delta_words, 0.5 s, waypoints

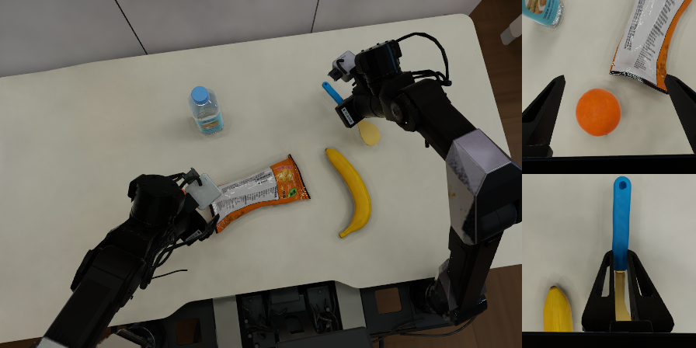R 181 782 314, -28 90 33, 78 1 63, 14. L -117 708 99, 32 81 49, 64 20 -74, 96. Camera 840, 0 98 20, 100 0 0

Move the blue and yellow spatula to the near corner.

R right 141 up 3 near 122 tipaway 1 cw 2 close 14 L left 6 up 28 away 40 tipaway 6 ccw 8 tipright 8 open 1
